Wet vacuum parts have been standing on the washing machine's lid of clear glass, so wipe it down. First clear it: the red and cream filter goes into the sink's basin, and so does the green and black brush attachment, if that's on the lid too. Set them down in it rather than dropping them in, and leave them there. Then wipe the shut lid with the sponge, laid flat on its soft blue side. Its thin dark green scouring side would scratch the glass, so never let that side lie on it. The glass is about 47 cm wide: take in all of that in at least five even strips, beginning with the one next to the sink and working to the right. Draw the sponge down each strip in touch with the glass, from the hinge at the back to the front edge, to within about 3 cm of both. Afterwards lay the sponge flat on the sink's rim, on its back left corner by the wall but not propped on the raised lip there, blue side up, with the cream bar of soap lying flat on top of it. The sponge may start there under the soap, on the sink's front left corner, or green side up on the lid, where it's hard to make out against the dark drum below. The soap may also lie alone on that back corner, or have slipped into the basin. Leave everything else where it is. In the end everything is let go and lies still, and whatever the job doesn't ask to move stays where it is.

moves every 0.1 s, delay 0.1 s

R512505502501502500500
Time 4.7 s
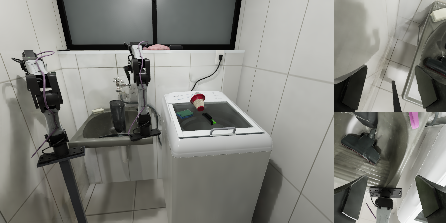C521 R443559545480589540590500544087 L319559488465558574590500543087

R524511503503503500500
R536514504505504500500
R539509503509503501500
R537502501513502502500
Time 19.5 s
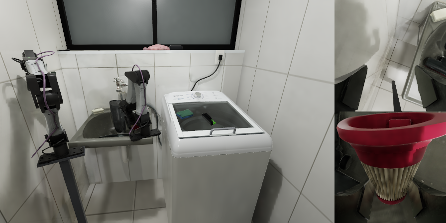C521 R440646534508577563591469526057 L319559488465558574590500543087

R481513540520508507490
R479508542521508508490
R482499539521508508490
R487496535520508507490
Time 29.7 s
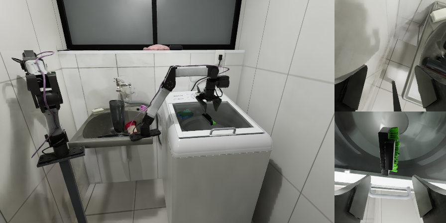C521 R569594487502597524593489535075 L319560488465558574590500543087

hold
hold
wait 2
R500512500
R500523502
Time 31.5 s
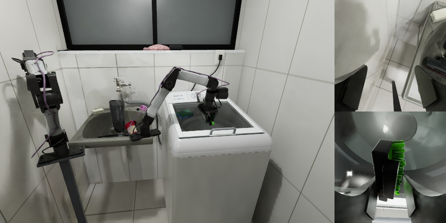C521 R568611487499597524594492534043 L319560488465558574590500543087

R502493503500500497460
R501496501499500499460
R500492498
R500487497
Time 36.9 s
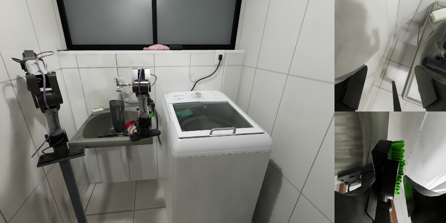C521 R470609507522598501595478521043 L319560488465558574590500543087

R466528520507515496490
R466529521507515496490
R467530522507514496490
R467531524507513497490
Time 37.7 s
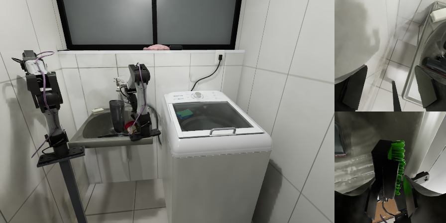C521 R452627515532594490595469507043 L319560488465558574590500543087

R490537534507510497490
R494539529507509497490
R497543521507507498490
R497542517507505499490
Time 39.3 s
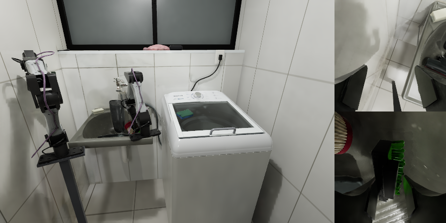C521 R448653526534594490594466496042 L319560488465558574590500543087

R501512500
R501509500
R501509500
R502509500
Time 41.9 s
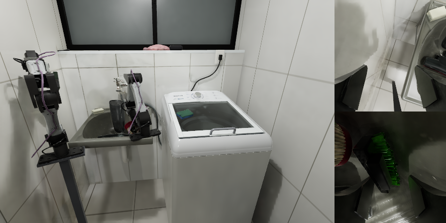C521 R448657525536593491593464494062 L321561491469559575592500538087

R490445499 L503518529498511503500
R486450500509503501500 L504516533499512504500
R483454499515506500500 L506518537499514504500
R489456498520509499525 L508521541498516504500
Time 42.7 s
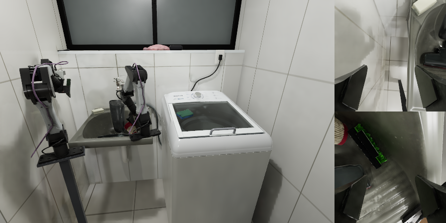C521 R448633525542590510588462472086 L326573510486564576599504514087

R519467498515507499500 L508514530501514502500
R525468498513506499500 L509513530501514502500
R526468498513506500500 L510513530500514502500
R529467499513506500500 L512514535500516502500
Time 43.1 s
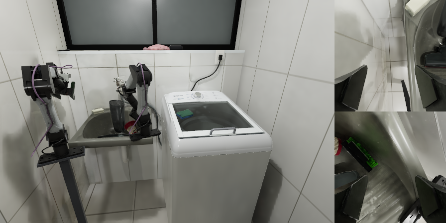C521 R456623524548585522583465456086 L329580519495566575600506501087

R530469498512504500500 L512511539501517503500
R533470497512504499500 L512510545502519503500
R534470497511502499500 L513511546502519503500
R534470497511500498500 L513512546502519503500
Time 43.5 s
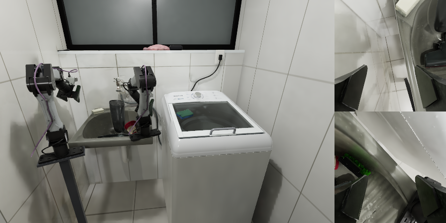C521 R467615523552581528576471442086 L332588529505569572599506487087

R535471497510499498500 L514513545502520503500
R535473497510498498500 L514514544502520503500
R534473498510498497500 L514516543502520502500
R533474500511497497500 L515517543501520502500
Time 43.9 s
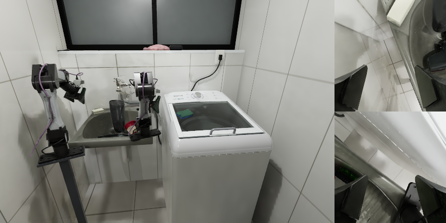C521 R478608521557576531570475434086 L335593539514571569596508473087

R533474503513496497500 L516518542500520501500
R533474506515495498500 L517520541499520501500
R531474510517493498500 L518524536498520501500
R530473513519491498500 L519527532496520500500
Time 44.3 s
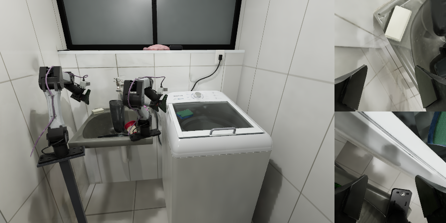C521 R494603513564572527560476424086 L338599555524571567589512456087

R530473516521489497500 L520530530495520500500
R532471517523489495500 L520530529494520499500
R533469519524487492500 L521532528493520499500
R535468519525486489500 L521532525492520499500
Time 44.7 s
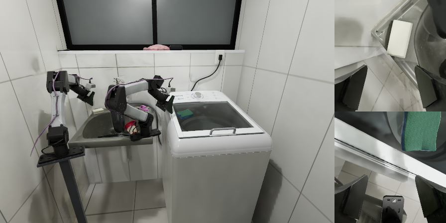C521 R505601505566570527550485415086 L341606568532572561580514442087

R538465518526486486500 L522534521491519499500
R528464524522484484500 L519529507491515498500
R527462524521483482500 L517524493491510497500
R527463523519483481500 L513518484491507496500
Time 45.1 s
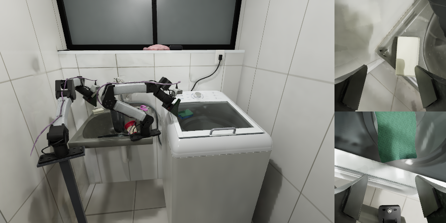C521 R514602501568567531543498410086 L344612579538574556571515431087

R531464514518488481500 L510511488494505496500
R525465518514487481500 L510510491495504496500
R522464520513485480500 L509509493496504496500
R521464519512486480500 L507508494497503497500
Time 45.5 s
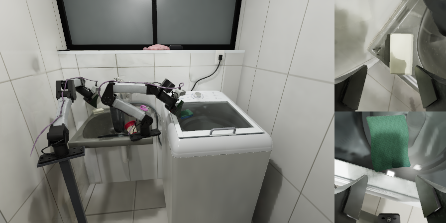C521 R519602499569562536541507409086 L345613577540576551569512429087

R523464514511488480500 L505507496497502498500
R521465514509488481500 L504507498
R520465514508488481500 L502506499
R519465514508489480500 L501503499
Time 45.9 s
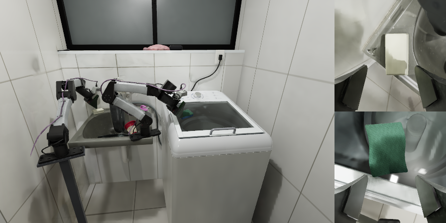C521 R521602498571559539541511409086 L346614576543576549568509427087

R519466513507489480500
R519466512507489480500 L500497501
R517465513506489481500 L500497501
R515465515505488481500 L500497501
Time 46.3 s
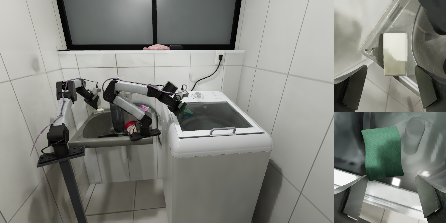C521 R524602497572556540539515409086 L347616575543576548568507427087

R513465516504488481500 L500497501
R512465515503488481500 L499497501
R511466515503489482500 L499497501
R511467514503489482500 L499498501
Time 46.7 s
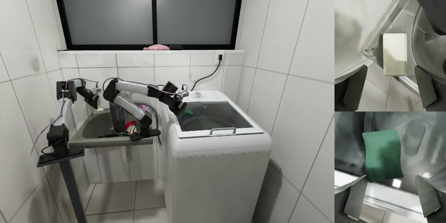C521 R525601497573555542540516410086 L347616575543576548567507427087

R511469513503490483500 L499498501
R509474511502491486500 L499498501
R507478508502494489500 L499497501
R505483505501496492500 L499498501
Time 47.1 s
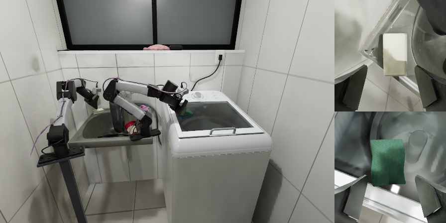C521 R526597500574548548547513413086 L347616575543576548567507427087

R504488503501498495500 L499498501
R503492501 L499498501
R502494500 L499498501
R501496499 L499498501
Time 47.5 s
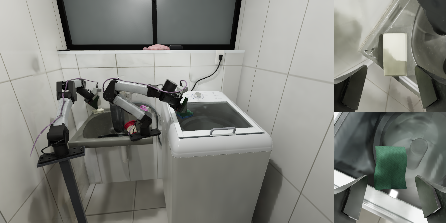C521 R527594501575543551551511415086 L347616575543576548567507427087

L499498501
hold
R500502499
R500502499
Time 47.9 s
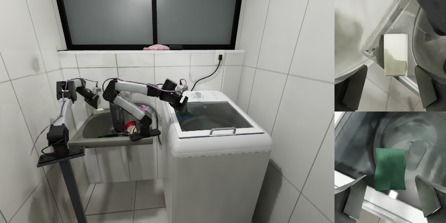C521 R528593501575542551551511415086 L347615575543576548567508427087

R500502499
R499502499
hold
R499502500
R499502500
R499502500
R499502500
R502511503 L502509498497498503500
R505520506 L504517496494496506500
R508528508 L505527497494496506500
R510535510 L506535499494497505500
R510531508 L502534500496497503500
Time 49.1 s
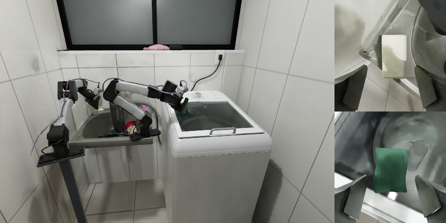C521 R529597503574543551552511415086 L349618575540579546568508427087

R511522506500502498500 L498528503498497502500
R509511503500502497500 L496525501498497502500
R506505502500502497500 L497521500497497501500
R504504501500502498500 L498520498497498501500
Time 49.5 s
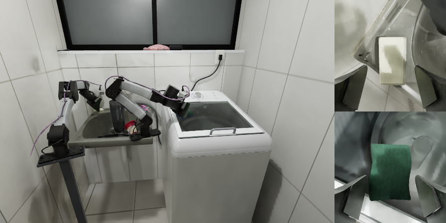C521 R531604504574545551552511415086 L349622576538580547568510427087

R501506501 L498519497497498501500
R500507501 L499519497497498501500
R500508501 L499518496496498501500
R499507501 L499513497497499500500
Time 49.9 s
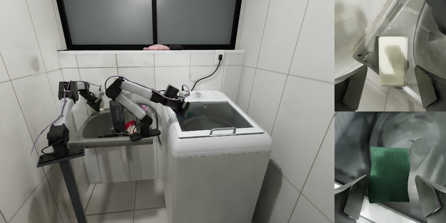C521 R531603504575544550551510415086 L349624576538580546569510428087

R500505500 L500509499
R500502500500501500460 L500508499498500500460
R500501500500500500460 L500507499498500500460
R500501500500500500460 L500505499499500500460
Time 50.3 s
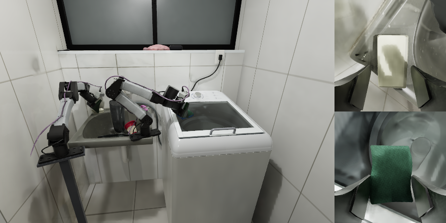C521 R531605505575544549550510414068 L349626576537581546569509428061

R500501500500500500460 L500501499500500500460
R499501500500500500460 L500501499500500500460
R499500500500500500460 L500501499500500500460
R498495498 L500496498
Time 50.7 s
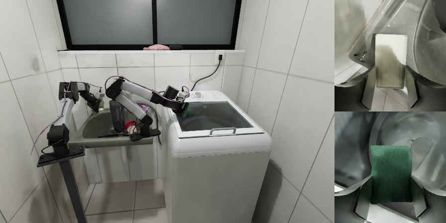C521 R532605505575543549550510414064 L349626575537581545569509428050

R496490496 L499491497
R494481493 L498481495
R491473492 L496471494
R490465490 L495461492
R487463492500497500490 L494452492
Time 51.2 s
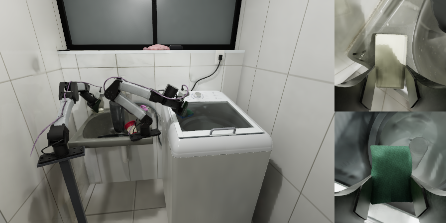C521 R531601502577543547548510413064 L349625574537582544569507428050

R487475496500496501490 L495459495
R488488500499495503490 L497471494
R489496502499495503490 L497481494
R492496502499495502490 L496481496
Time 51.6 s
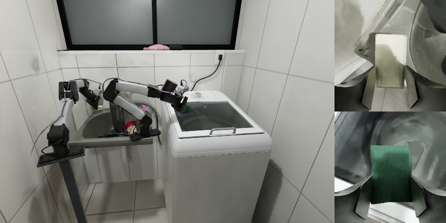C521 R530594500578542547548510413064 L349619574537582544569508428050

R494493502500496500490 L496479498
R496491501500496499490 L496479500503501500490
R497492501500497499490 L496480501503501500490
R498494501 L496484501503501500490
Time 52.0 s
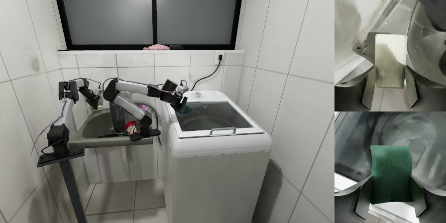C521 R528594501575544549549511414064 L349617573537582543569507428050

R498497502 L498494499
L501500497
L503500499
L504499500
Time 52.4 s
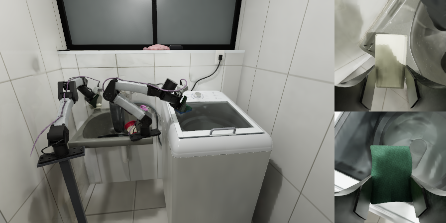C521 R528593501575544550551511415064 L347614573536582544569508428050

L504499501
L503499502
L503499502
L502499502
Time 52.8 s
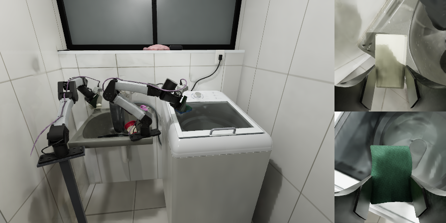C521 R528593501575544550551511415064 L347614573537582544569508428050

L502499502
L501499502
hold
hold
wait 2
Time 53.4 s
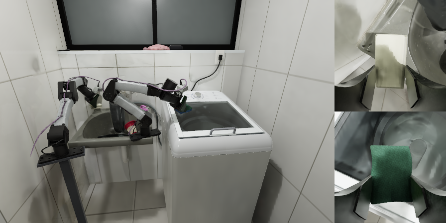C521 R528593501575544550551511415064 L348614573537582544569508428050

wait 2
L500502500
L500502500
L501503492500495500490
L503503485500491500490
